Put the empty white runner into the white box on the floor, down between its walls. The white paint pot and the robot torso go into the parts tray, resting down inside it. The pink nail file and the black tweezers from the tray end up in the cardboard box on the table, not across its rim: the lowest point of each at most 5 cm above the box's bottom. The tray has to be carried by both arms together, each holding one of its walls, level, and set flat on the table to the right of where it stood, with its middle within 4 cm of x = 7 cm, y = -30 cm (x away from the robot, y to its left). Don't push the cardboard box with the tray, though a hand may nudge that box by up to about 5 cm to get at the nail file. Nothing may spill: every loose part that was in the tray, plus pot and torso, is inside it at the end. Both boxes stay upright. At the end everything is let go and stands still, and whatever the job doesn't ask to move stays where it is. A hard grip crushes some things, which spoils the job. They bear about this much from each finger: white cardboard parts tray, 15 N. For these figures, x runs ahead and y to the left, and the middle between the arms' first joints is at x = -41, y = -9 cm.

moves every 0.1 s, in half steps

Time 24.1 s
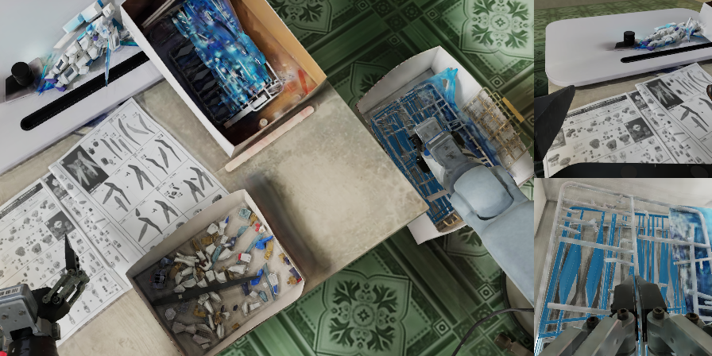C571 R577801379491574567579464550003e610696255 L418718305477526594597497525102e466712149

hold
hold
hold
hold
R500500500500500500525
R500500500500500500525
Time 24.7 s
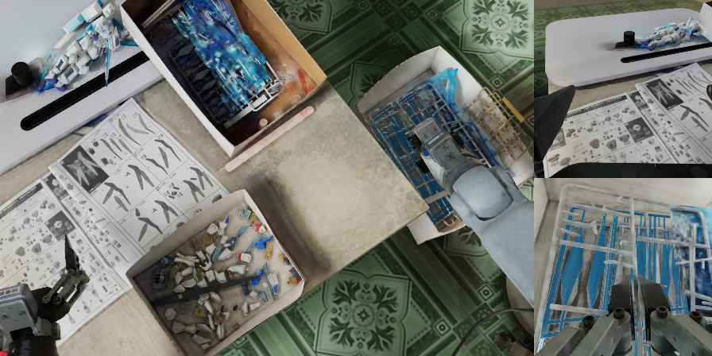C571 R576801378491574567578464550015e610696255 L418718305477526594597497525102e466712149

R500500500500500500520
R500500500500500500506
hold
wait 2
R503474486
R504446473
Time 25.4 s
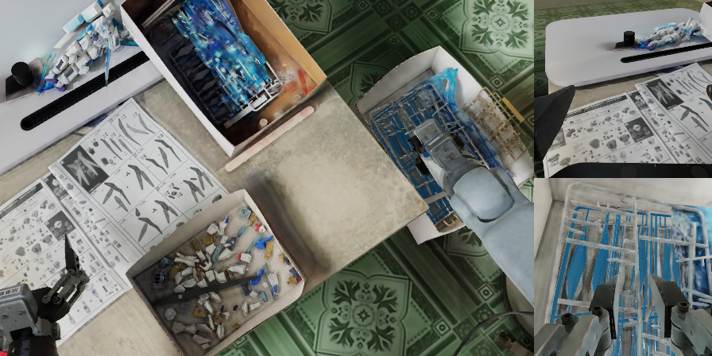C571 R577799376491574566579464551027e613695253 L418718305477526594597497525102e466712149

R506408474504502504500
R500386478506504510500
R495376488510506516500
R491374500514508522500
R487378509514510522500
